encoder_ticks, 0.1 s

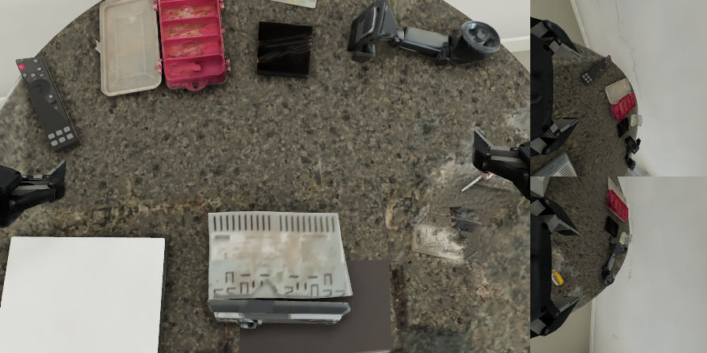R joints 12 -7 -15 -120 5 53 30, 453 -323 163, 79 17 -58, 17 -98 -5, 107. L joints 10 10 13 -116 -10 52 -41, 448 301 140, 72 -28 -63, -32 -95 6, 107. Camera 150 6 910, 31 -1 -95, -4 -100 0
2181,1966,1874,681,2100,2648,2391,107,2164,2158,2192,724,1932,2642,1586,107

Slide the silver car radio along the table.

2207,1995,1884,628,2058,2714,2344,107,2150,2211,2142,709,1961,2706,1569,107
